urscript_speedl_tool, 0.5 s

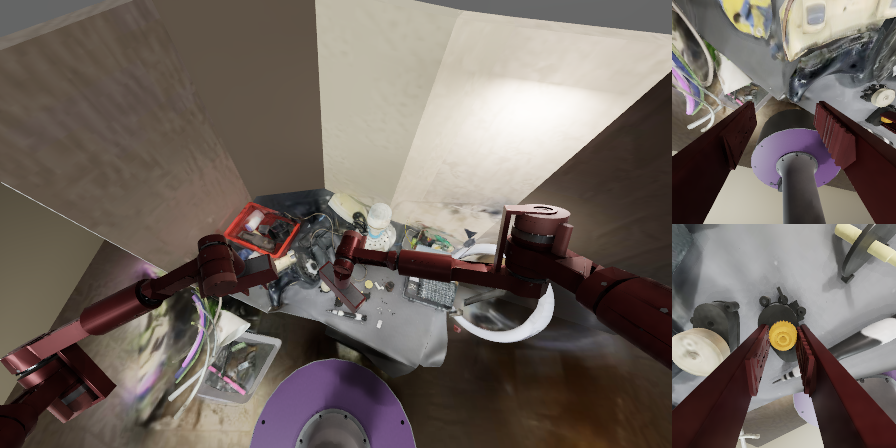R 22 833 204, 0 100 0, 69 0 -73, 21. L -238 700 196, 0 100 0, 95 0 32, 49. Base. Camera 866, 1 85 52, 100 -1 0

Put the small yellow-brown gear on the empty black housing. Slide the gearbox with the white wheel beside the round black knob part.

speedl(in_tool([-0.005, 0.004, -0.001, 0.00, -0.01, -0.01]), a=5) # right
rq_move(164) # right
speedl(in_tool([0.000, 0.000, 0.000, 0.00, 0.00, 0.00]), a=5) # left
rq_move(119) # left
set_base([0.000, 0.000, 0.000])
